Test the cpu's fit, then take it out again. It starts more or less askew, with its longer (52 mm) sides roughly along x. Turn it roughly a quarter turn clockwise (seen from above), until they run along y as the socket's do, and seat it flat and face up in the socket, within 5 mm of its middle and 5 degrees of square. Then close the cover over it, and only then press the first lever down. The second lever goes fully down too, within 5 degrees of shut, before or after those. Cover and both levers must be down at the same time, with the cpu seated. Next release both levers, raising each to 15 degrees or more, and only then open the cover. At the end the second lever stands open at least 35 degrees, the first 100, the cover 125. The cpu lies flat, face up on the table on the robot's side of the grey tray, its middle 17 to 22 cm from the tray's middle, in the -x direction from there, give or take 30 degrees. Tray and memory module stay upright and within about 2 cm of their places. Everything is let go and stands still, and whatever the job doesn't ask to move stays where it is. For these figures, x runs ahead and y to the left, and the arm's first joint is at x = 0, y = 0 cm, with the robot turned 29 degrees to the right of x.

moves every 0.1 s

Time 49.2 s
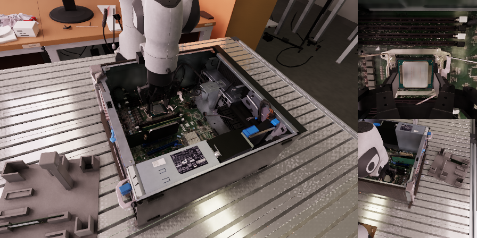C549 R496618372500600501589500546048e476461428

R498474502
R499474502
R499484501500477500500
R499495501500455500500
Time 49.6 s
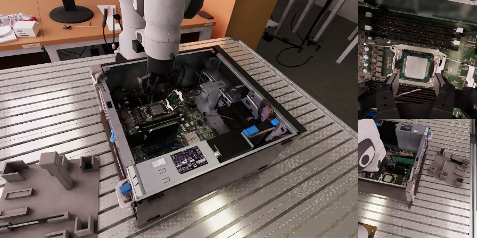C549 R496610373499600501575500567048e472458439

R498503500500450499500
R498501498500450499500
R500499499500449499500
R500499500500448500500
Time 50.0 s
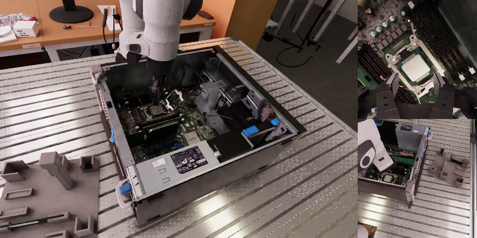C549 R496610373500600501506499600048e472458438

R499499499500448500500
R498499499500450500500
R499499499500473500500
R499499499500495500500
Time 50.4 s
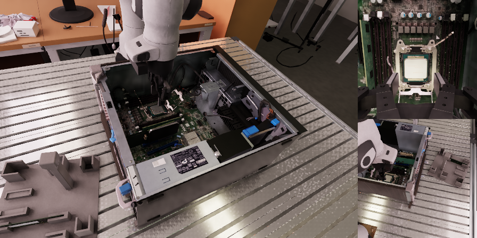C549 R495610373499600501454499589048e472458438

hold
hold
R513493506500500500460
R525487512500500500460
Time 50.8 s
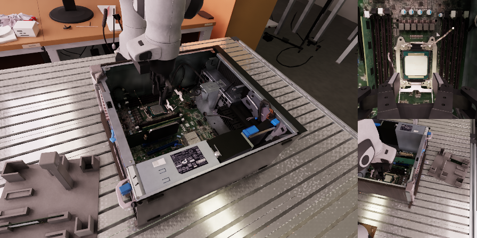C549 R498609374499600501454499589040e472458440

R522488511500500500460
R519492511500501500465
R522494511500501499474
R520494510499500499483
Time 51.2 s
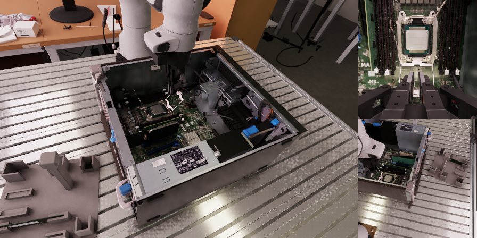C549 R508605379500600500454500589005e471457445

R520496511500500500492
R519501512
R528504514
R526508512
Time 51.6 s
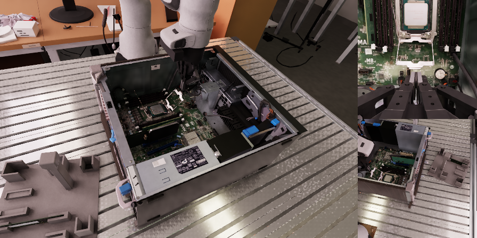C549 R517606385499600501454499589002e473457446

R511514504
R502517500
R494510496
R490501493
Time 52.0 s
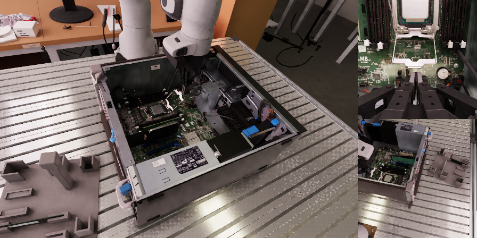C549 R517611385500600501454499589002e477458440

R487492492
R487489494
R485489493
R482490491
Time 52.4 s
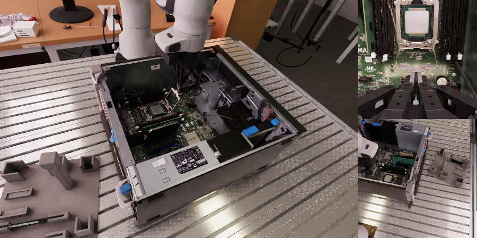C549 R512607381500600501454499589002e473457444

R480493490
R479495491
R480499491
R479502490
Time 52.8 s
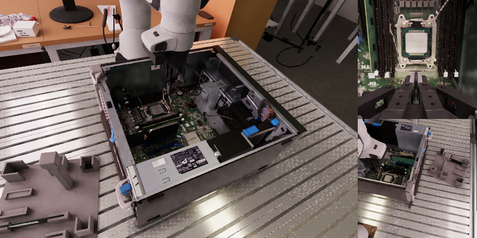C549 R504605377500600501454499589002e471457445

R480506490
R481509489
R484511490
R485512491
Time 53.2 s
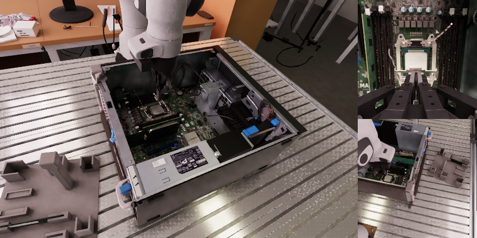C549 R496609374500600501454499589002e471458440

R487514492
R489515493
R495510495
R497507497
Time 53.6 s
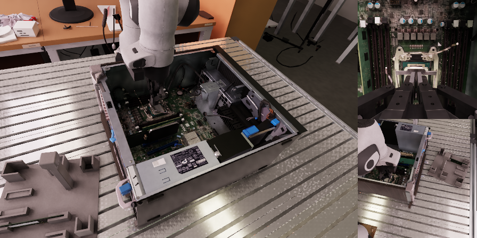C549 R492614372499600501454499589002e474460433

R497507498
R496509498
R497508497
R498506497
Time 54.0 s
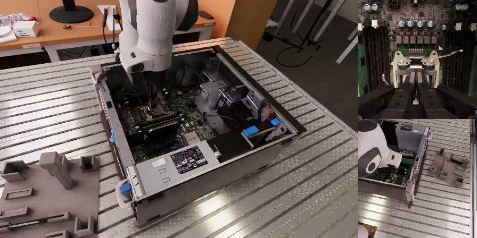C549 R491617371499600501454499589002e475461429

R498506498
R498508499
R499506498
R500503498
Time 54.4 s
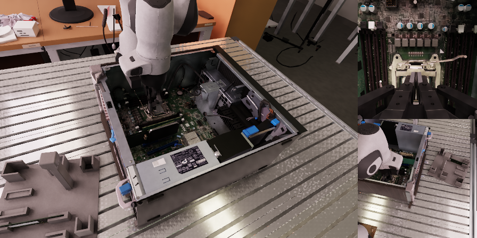C549 R491620371499600501454499589002e477462426

hold
hold
hold
R501501500
hold
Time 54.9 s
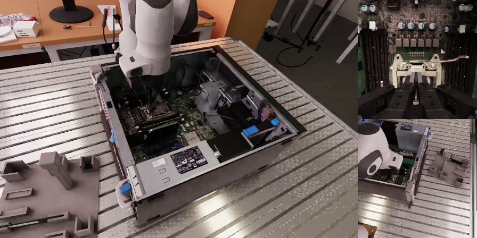C549 R491620371500600501454499589002e477462426

R501502500
R500502500
R500503500
R500502500
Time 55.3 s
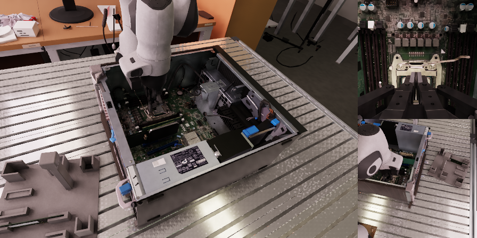C549 R491621371500600501454499589002e477462425

R500502500
R501502499
R501503499
R500500500
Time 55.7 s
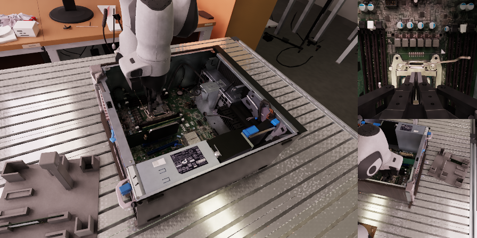C549 R491621371500600501454499589002e477462425

hold
R500499500
hold
R498479502500500500540
R496458505500500500540
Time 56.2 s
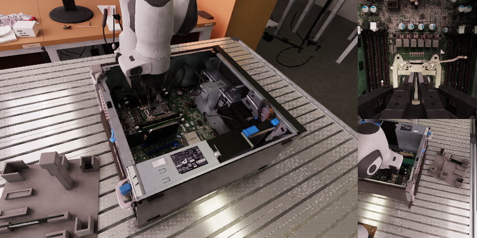C549 R490616371500600500454500589009e475461429

R491447501500500500540
R487453496500500500540
R477477487501500501540
R471492484501500501533
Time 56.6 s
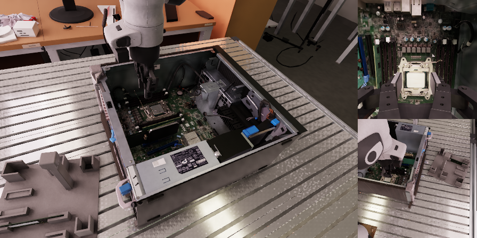C549 R483600368500600500454500589043e465457448

R480502490500500501525
R485506492500500500516
R485509491500499500508
R486516492
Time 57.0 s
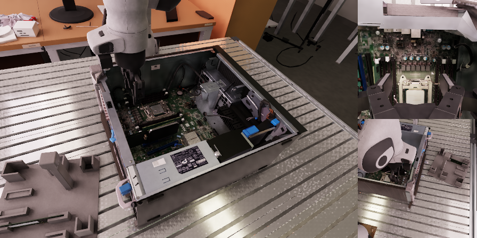C549 R476603364500600500454500589064e465457443

R496520496
R516512507
R525501512
R528495514
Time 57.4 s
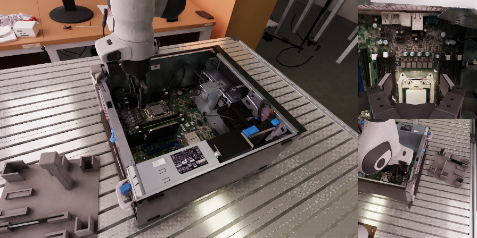C549 R481607366500600500454500589064e468458439

R527498515
R523503513
R522504512
R517510509
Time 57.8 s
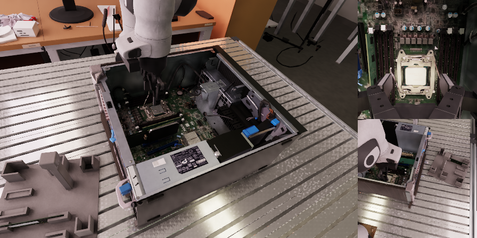C549 R491608371500600500454499589064e469458440

R513515507
R509520504
R506518502
R505514501
